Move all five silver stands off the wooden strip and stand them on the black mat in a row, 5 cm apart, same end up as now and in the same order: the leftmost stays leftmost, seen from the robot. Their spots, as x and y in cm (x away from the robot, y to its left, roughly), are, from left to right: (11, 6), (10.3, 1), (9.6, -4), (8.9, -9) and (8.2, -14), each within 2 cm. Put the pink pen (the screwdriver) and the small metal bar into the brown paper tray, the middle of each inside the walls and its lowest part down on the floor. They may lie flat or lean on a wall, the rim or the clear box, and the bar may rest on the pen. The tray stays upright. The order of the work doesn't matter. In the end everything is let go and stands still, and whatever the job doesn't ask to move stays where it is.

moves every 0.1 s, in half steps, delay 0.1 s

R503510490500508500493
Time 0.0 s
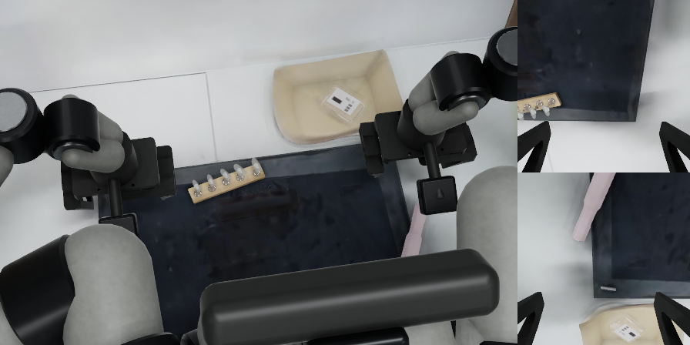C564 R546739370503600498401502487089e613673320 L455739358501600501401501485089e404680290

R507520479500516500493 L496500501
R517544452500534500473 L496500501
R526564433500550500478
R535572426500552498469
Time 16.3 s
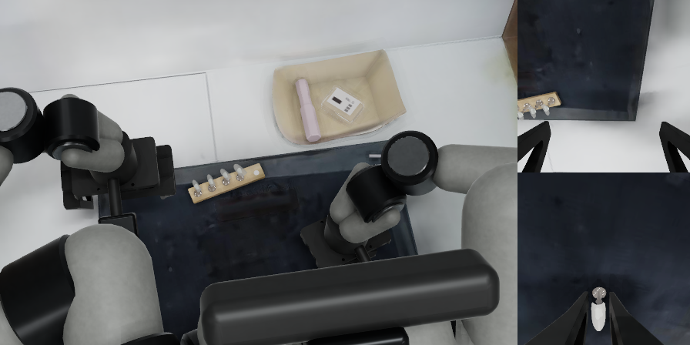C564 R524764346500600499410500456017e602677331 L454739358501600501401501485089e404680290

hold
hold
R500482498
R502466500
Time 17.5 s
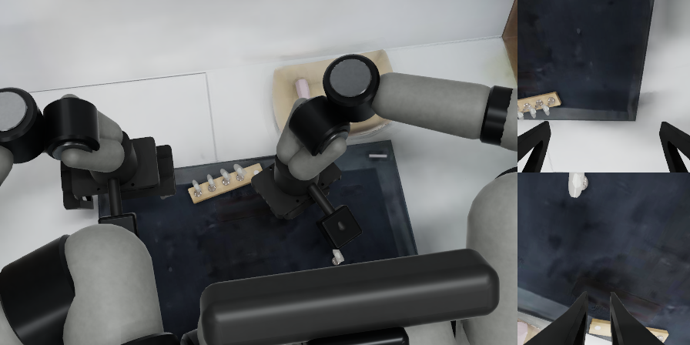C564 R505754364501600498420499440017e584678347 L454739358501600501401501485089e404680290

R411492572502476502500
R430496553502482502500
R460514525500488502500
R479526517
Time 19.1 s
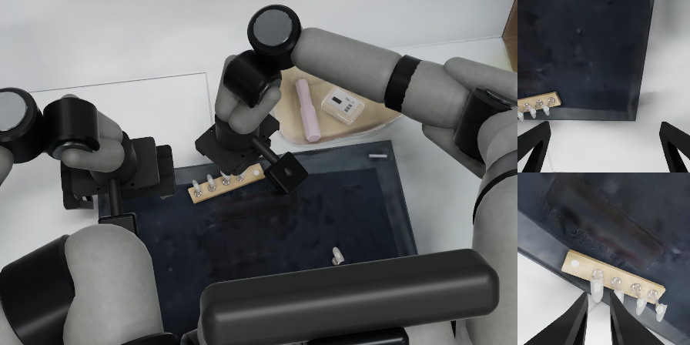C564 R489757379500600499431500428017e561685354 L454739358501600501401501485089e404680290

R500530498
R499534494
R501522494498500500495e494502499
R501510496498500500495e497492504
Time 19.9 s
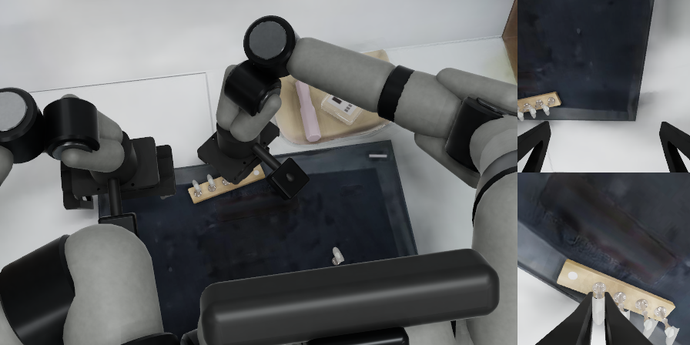C564 R489762379500600499433499426007e559688354 L454739358501600501401501485089e404680290

R500502498500500500495
hold
hold
hold
R502500500500500500507
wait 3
R500484500
R500468500
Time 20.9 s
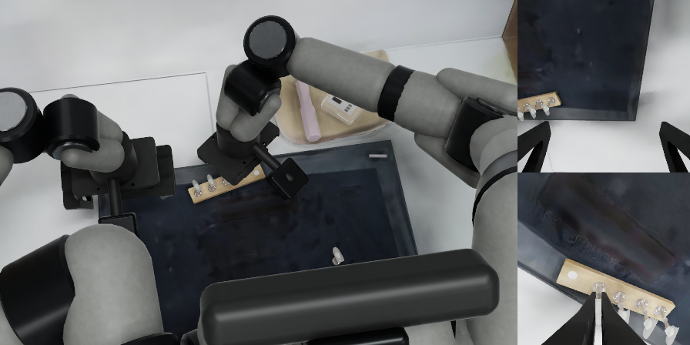C564 R489762379500600498433499426004e560687354 L454739358501600501401501485089e404680290

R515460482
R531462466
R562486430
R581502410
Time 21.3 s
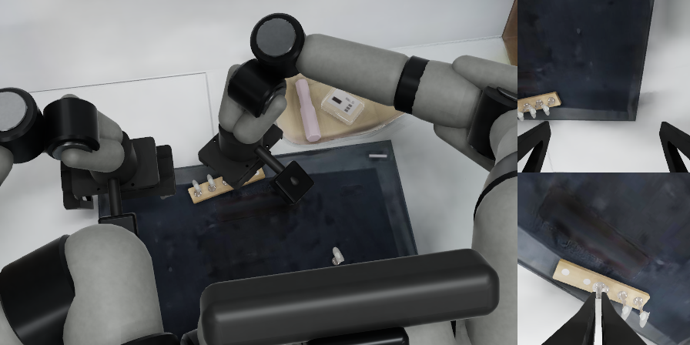C564 R490755373498600499434498425004e566682353 L454739358501600501401501485089e404680290

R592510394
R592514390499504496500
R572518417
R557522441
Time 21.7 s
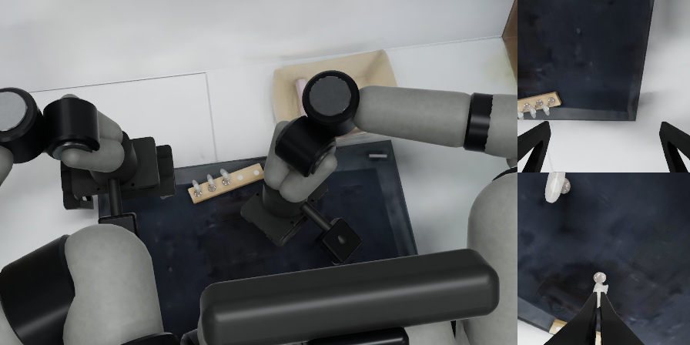C564 R505755352499600499434498425002e584680346 L454739358501600501401501485089e404680290

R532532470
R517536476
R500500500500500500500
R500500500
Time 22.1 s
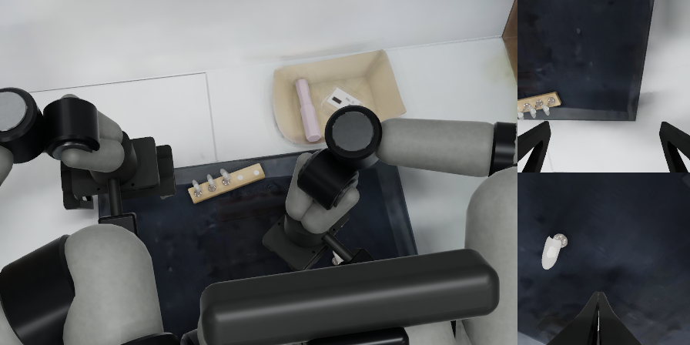C564 R511760347500600500433500426001e590682341 L454739358501600501401501485089e404680290

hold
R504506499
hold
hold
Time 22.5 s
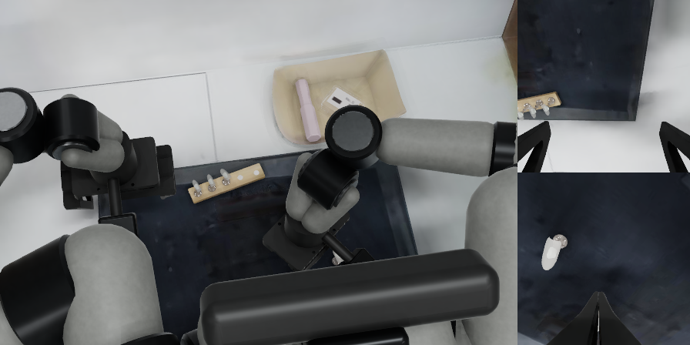C564 R511760347500600500433500426001e590682341 L454739358501600501401501485089e404680290

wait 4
R493494509500500500507
R484488516500500500507
R472480528498500500517
R462470541500500498514
R469484534502498498509
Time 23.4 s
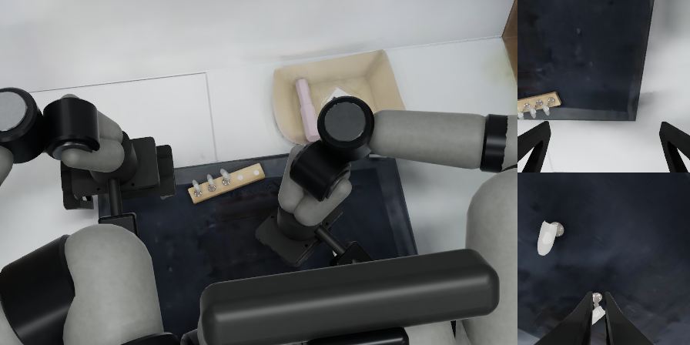C564 R508759350501600498432499427013e587682343 L454739358501600501401501485089e404680290

R479500517
R495508505
R499504504
hold
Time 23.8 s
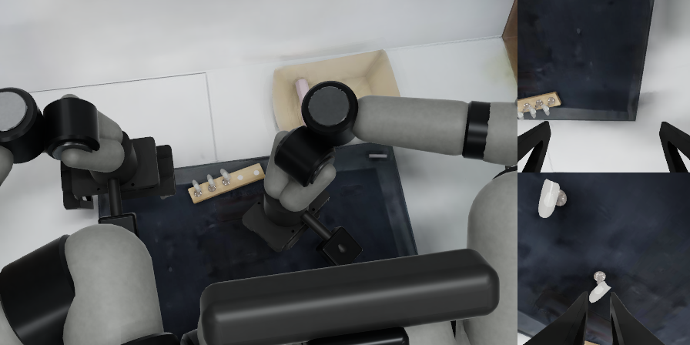C564 R504758353501600499433500426018e583682346 L454739358501600501401501485089e404680290

R497498504
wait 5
R500500500500510500500
R500500500500518500500
R500500498500528500500
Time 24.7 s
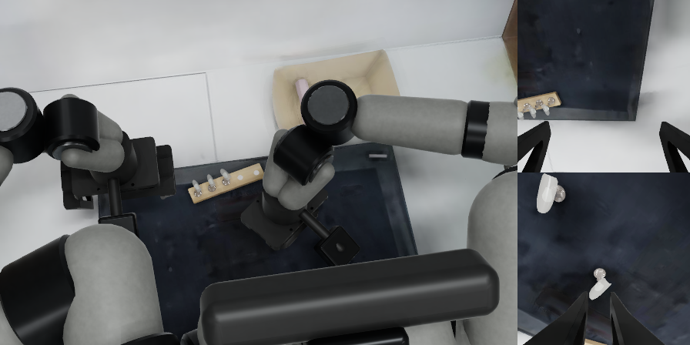C564 R504758354501600500430500428018e583682346 L454739358501600501401501485089e404680290

R505504497498534500500
R505504495498538500500
R507504495498538498500
R507502493498536498500
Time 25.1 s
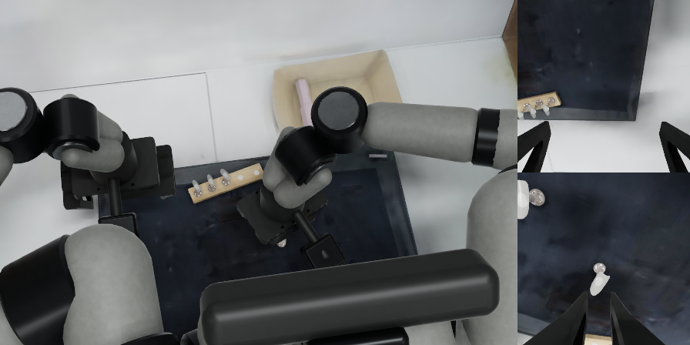C564 R503758355500600500415500447018e586682344 L454739358501600501401501485089e404680290

R505504493498536498500
R507506493498538498500
R507506491496538499500
R508504489496536499500
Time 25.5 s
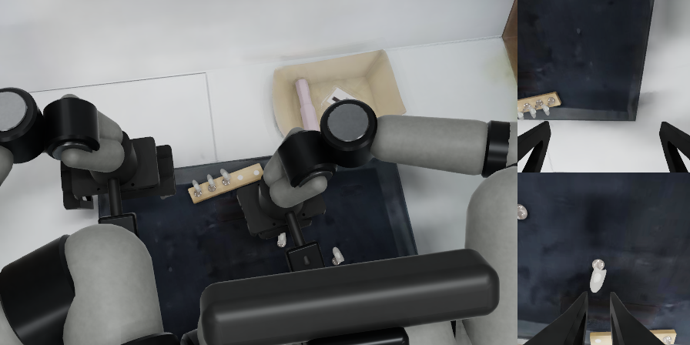C564 R503758356500600500404500471018e589684341 L454739358501600501401501485089e404680290

R507504491498536498500
R505514491498526498500
R504526488496514497500e498500500
R505530491498506498500e494498503
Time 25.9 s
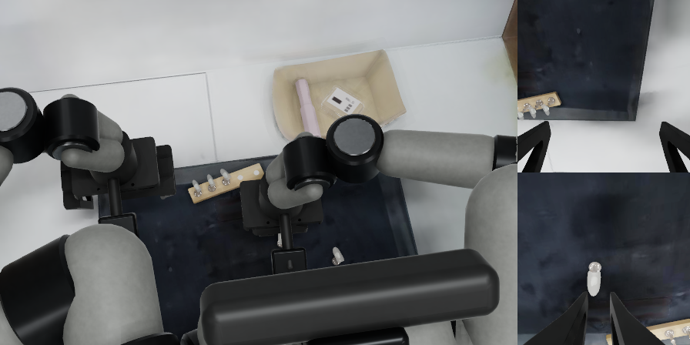C564 R503759355499600499400499491018e591685339 L454739358501600501401501485089e404680290

R504528501
R495512503502500502495
R496506499500500500495
R498502498500500500495
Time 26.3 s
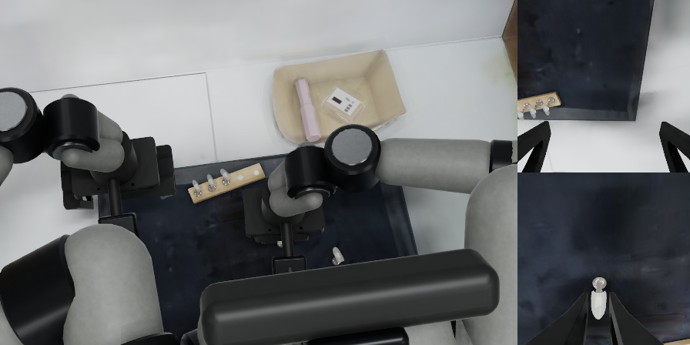C564 R504763355500600499400500493015e590685339 L454739358501600501401501485089e404680290

R500502498500500500495
R502502498500500500495
R502502498500500500495
R502502498500500500495
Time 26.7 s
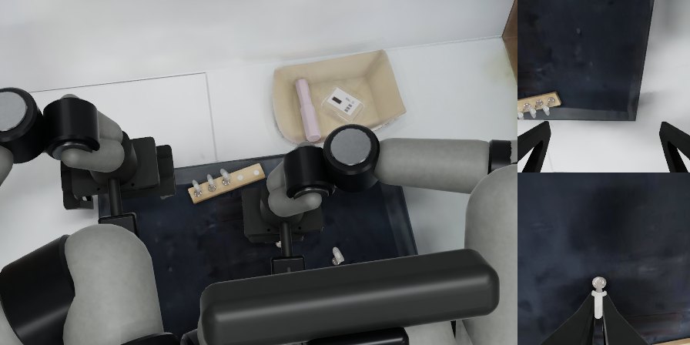C564 R503763355500600499400500493005e590686340 L454739358501600501401501485089e404680290

hold
hold
R499500496
R499500496500500500507
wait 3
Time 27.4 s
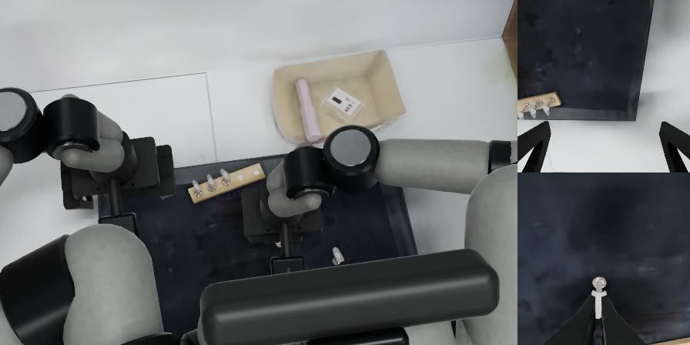C564 R503763355500600499400500493004e590685339 L454739358501600501401501485089e404680290

hold
R500488498
R502476498
R514462490
R528454486
R541480480
R548508476e529464482
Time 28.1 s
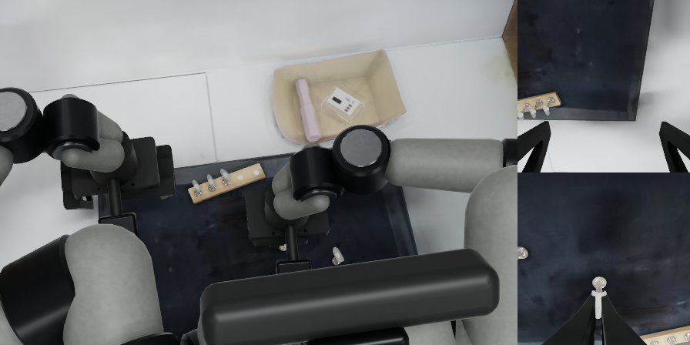C564 R505757351499600499400499492004e593682338 L454739358501600501401501485089e404680290

R532524484e514480490
R516526502
R504518517
R499514510
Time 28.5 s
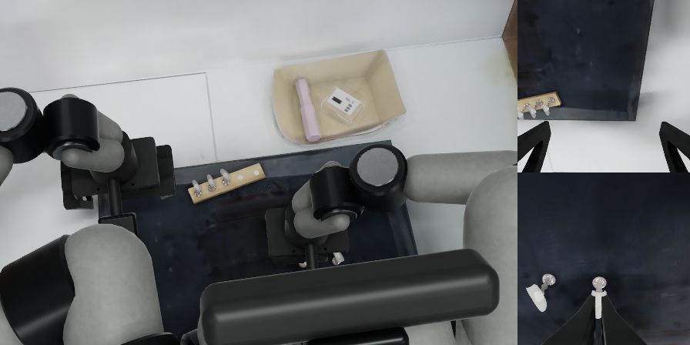C564 R511762347501600498400501493004e596679336 L454739358501600501401501485089e404680290

R495506505
R495502505
R497498506
R497498506
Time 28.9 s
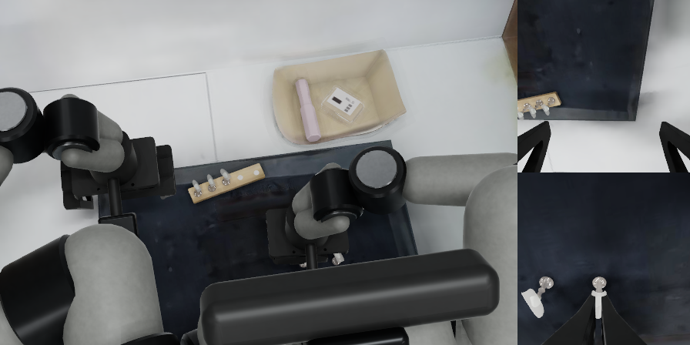C564 R511763348501600499400500493004e596679336 L454739358501600501401501485089e404680290

R497498508
R497498506
R497498506
R497498506
R499500504
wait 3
R500500502500500500515 L484500496
R500500502500500500515 L469500492
R500486502500500500511 L458502486
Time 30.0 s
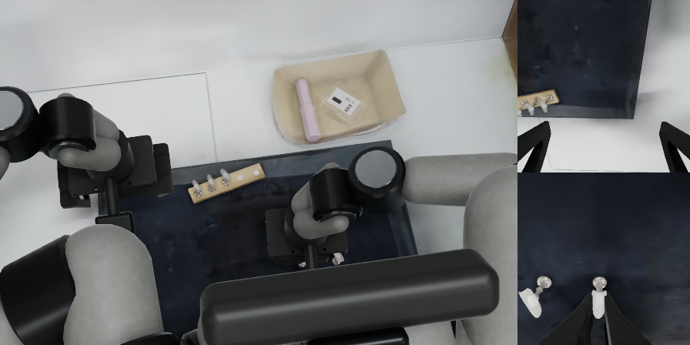C564 R511763348500600499400500493013e596679336 L452738358500600502401501485089e403678289

R500472500 L460506480e488428488
R497454506498498500500 L478506485e492444497
R495442509 L485502494
R475458535500484498500 L495498503
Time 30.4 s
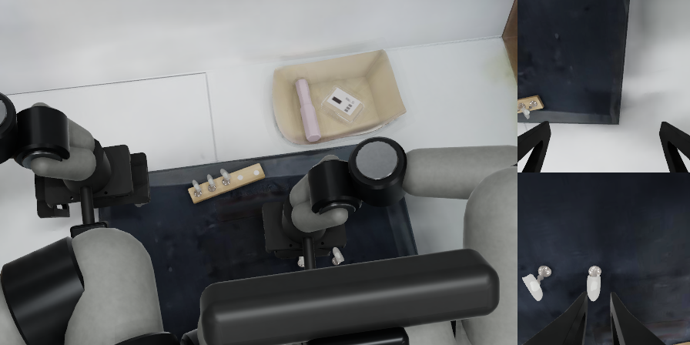C564 R510758349499600498400499493018e595678337 L447739355501600501401501485089e401669287

R457478550500470498500e449496547
R429488577502462498500e418510565
R413484587502456500500
R407482588500454500500
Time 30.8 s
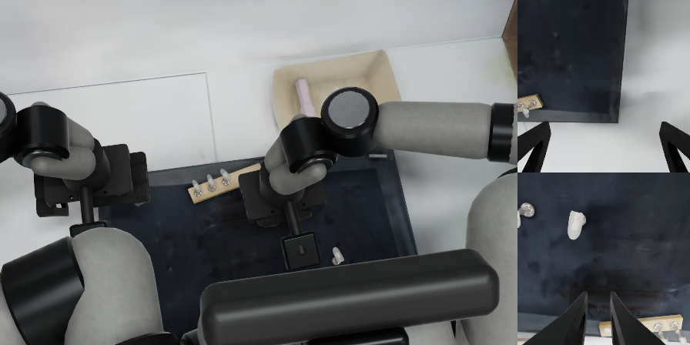C564 R501754361500600499404500472018e586677345 L447739355501600501401501485089e401668287

R412486579500456500500
R429494557500466500500
R446502539500472502500
R469516518500484502500
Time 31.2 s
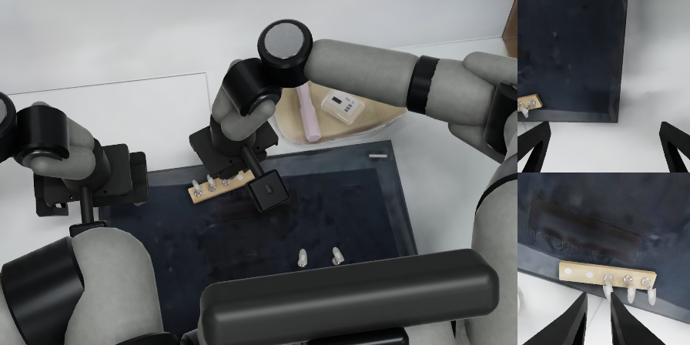C564 R487753376501600499415500448018e567680354 L446739355501600501401501485089e401668287

R482522512
R490518497
R495508495
R496500497
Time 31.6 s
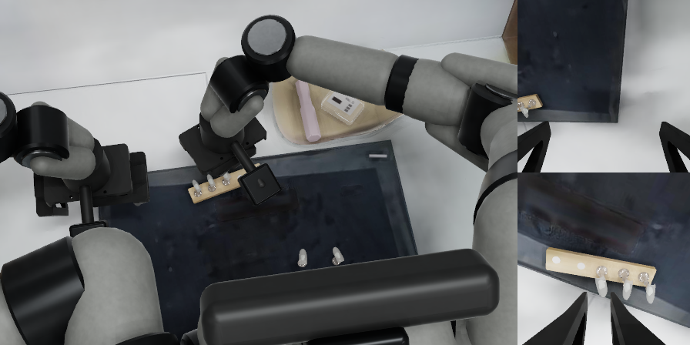C564 R484756378501600499417500445018e561682355 L446739355501600501401501485089e401668287

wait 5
R500502500500492500500
R500504500500486500500
R498506498500478500500
R498506498500470500500
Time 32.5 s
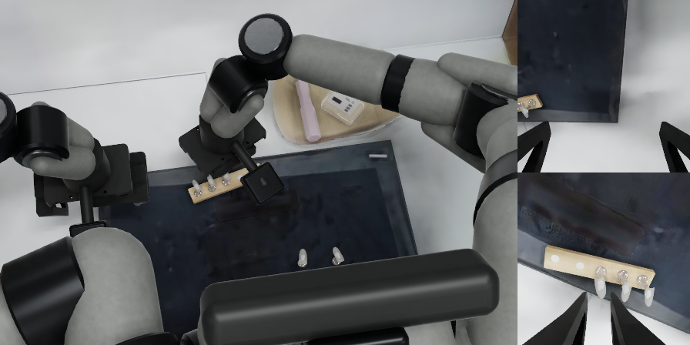C564 R484756378501600499421500438018e560682355 L446739355501600501401501485089e401668287

R496514497500476500500
R496520499500488500500
R497526495
R499524496
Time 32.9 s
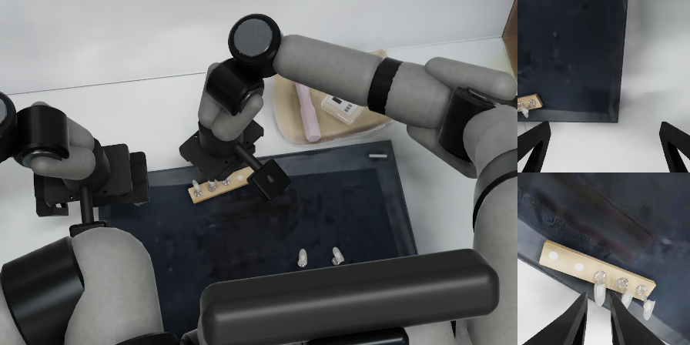C564 R483759378501600500430500428018e557685355 L446739355501600501401501485089e401668287

R498514498498500500495
R500504498498500500495
R500498502500500500495
R498498500502500500495
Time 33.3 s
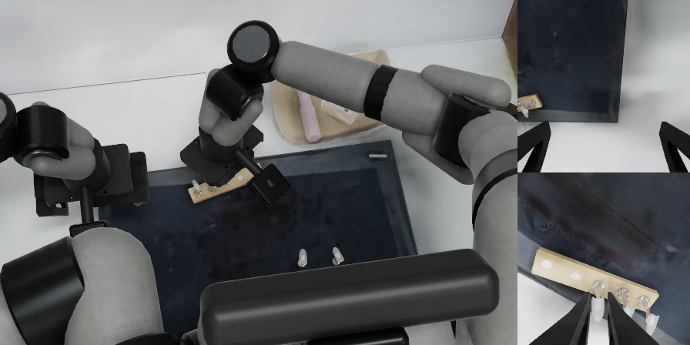C564 R483762377501600499430500428013e556687355 L446739355501600501401501485089e401668287

R500498500502500500495
R502500500500500500495
R502500500500500500495
R500500500500500500495
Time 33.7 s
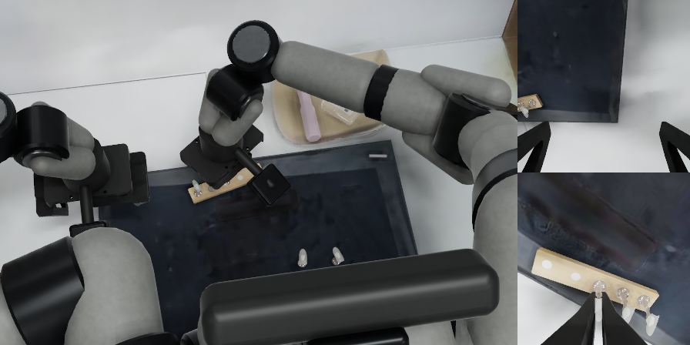C564 R483762377501600499430500428005e556686355 L446739355501600501401501485089e401668287

hold
hold
R500500500500500500507
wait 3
R500486500
R502470500
R509460481
R521462467
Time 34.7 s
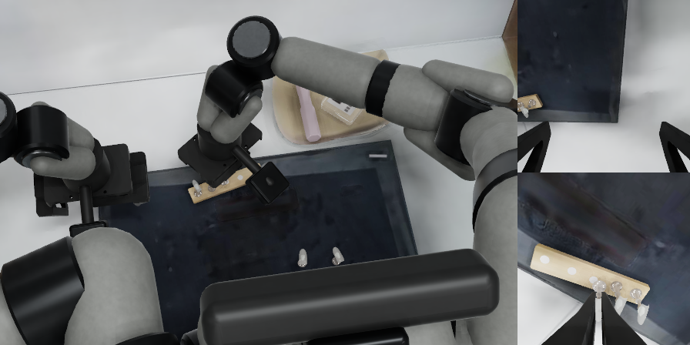C564 R482758376500600498430498428004e557685355 L446739355501600501401501485089e401668287

R542484429
R557500409
R566510392
R566512390
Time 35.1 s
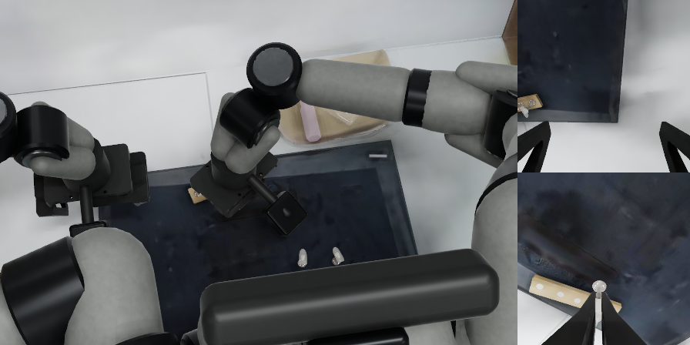C564 R489754361499600500431499428004e569681353 L446739355501600501401501485089e401668287

R552516416
R538522443
R524532475
R516538486
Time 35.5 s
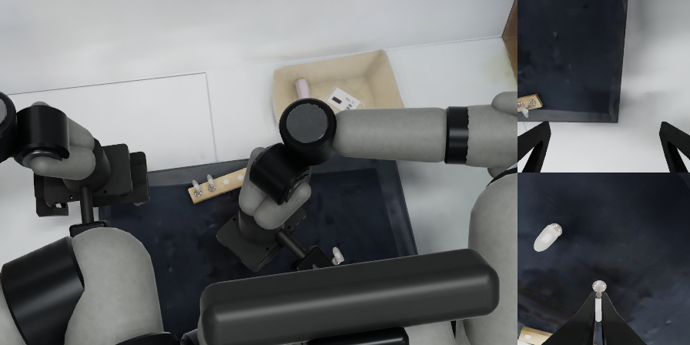C564 R497758346500600499431499428004e579682348 L446739355501600501401501485089e401668287

R505532491
R501522492
R501512496
R501506494
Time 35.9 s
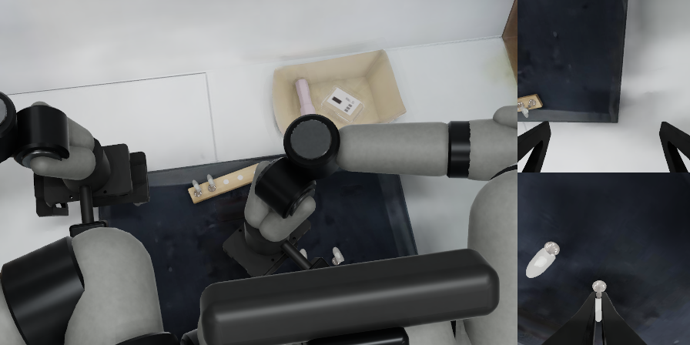C564 R498762345500600500430500428004e580685346 L446739355501600501401501485089e401668287

R501504494
R501504494
R501504496
R501502496
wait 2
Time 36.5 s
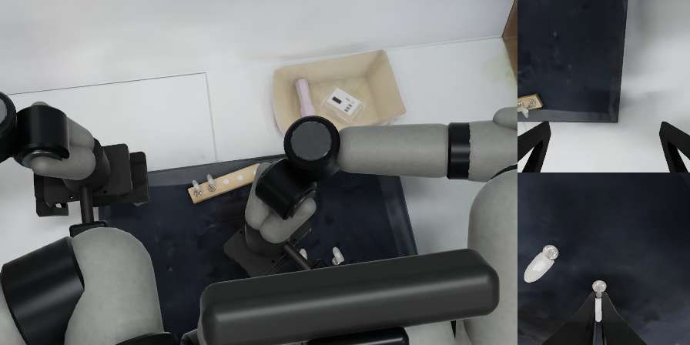C564 R498763345501600499430500428004e580686346 L446739355501600501401501485089e401668287

hold
hold
R500500500500500500515
R500500500500500500515
R500500500500500500510
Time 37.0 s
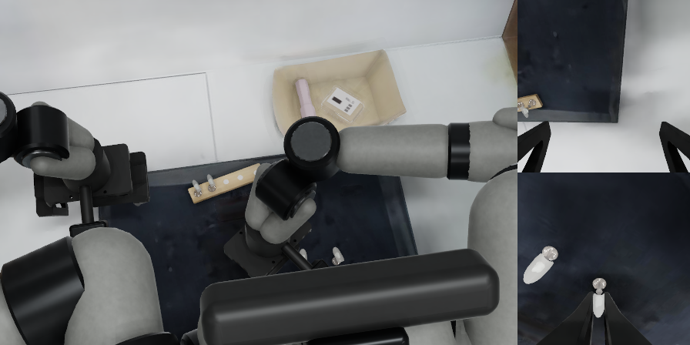C564 R499763345501600499431500428013e580686346 L446739355501600501401501485089e401668287

hold
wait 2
R500484500
R500468500
R507454507502504498500
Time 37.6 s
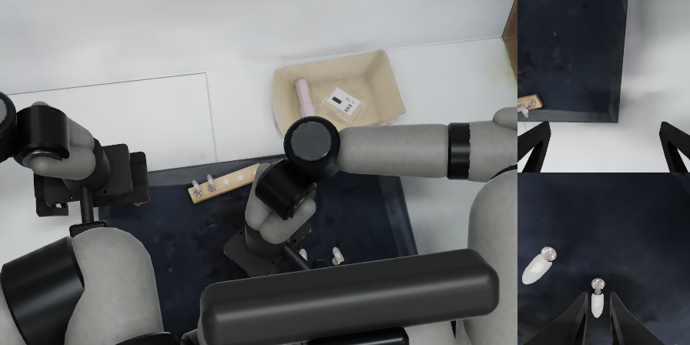C564 R498762344500600498430499428018e580685346 L446739355501600501401501485089e401668287

R512446516504510499500
R529464534502536498500
R542482548502560498500
R556494558503576496500
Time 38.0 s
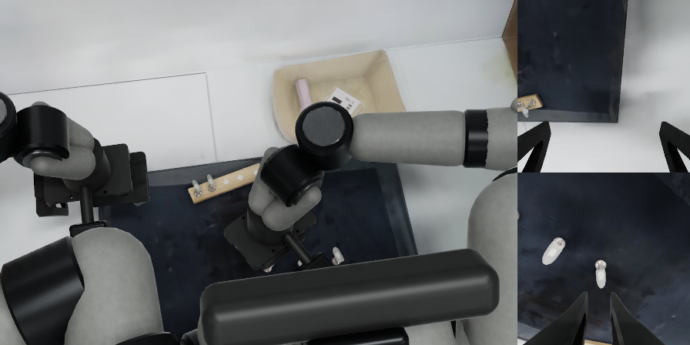C564 R500754347499600498419498441018e585679345 L446739355501600501401501485089e401668287

R561498553501580496500
R563498553499582496500
R563498555498582498500
R561498555500582498500
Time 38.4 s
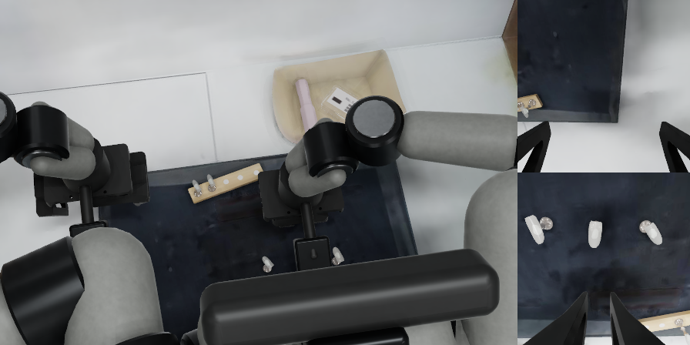C564 R510754359499600499400499494018e595675339 L446739355501600501401501485089e401668287

R559498553500582498500
R556496550498582500500
R553496552498580500500
R553496552500580500500
